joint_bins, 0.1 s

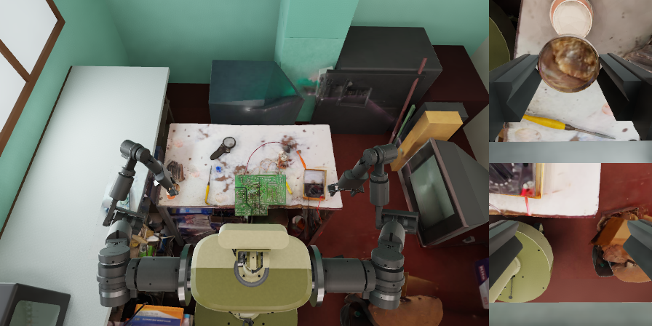R joints -51 60 87 -105 41 139 16, 399 -423 136, 0 0 -100, 0 -100 0, 78. L joints -125 -72 113 -93 142 -111 41, 452 353 75, 6 -15 -99, 94 35 0, 47. Camera -141 26 1375, 49 -1 -87, 1 -100 1

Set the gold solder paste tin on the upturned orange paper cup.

128 128 128 128 128 128 128 255 129 130 127 128 127 129 130 10
